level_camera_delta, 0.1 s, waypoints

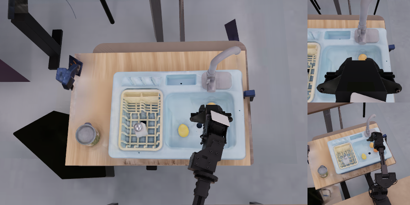R 72 766 165, 4 82 58, 100 -3 -3, 25. Camera 959, -9 97 24, 100 9 0

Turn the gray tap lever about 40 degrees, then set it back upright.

done
